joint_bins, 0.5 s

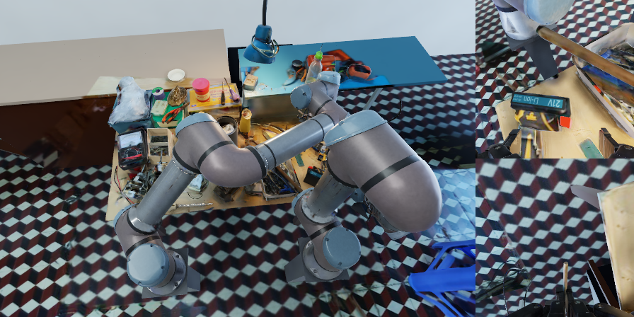R joints 19 -91 153 -165 -68 -50, 331 -533 25, 43 -7 -90, 29 95 6, 4. L joints 29 -43 49 -82 -113 -30, 384 -330 143, -45 2 -89, 41 89 -19, 88. Camera -118 30 1006, 50 -3 -86, -8 -100 -1

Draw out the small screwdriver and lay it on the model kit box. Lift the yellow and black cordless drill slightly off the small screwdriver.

128 128 128 128 128 128 1 135 88 165 128 143 120 255
